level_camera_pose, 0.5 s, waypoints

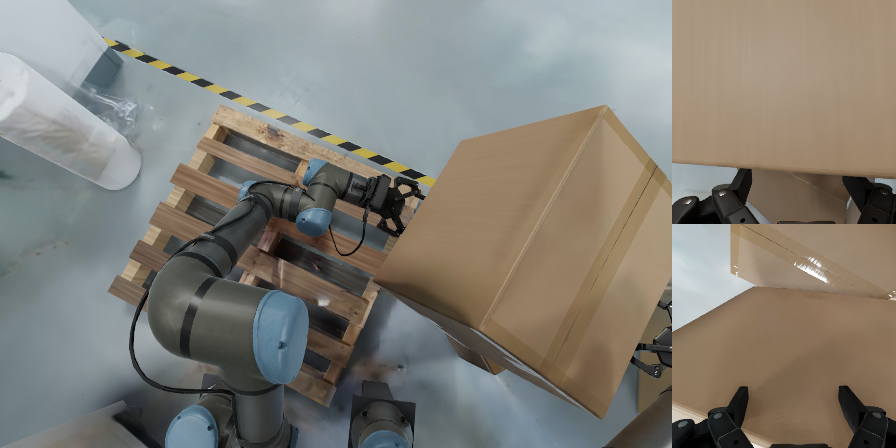R 538 776 -9, -49 55 67, -63 31 -71, 88. L 176 922 226, 91 24 -33, -37 11 -92, 88. Camera 1326, -5 97 22, 100 6 0
R634694248451555567437531429088 L544731306591524467463511408088

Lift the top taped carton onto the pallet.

R627692252451554568437532430088 L537729310592523467464512408088
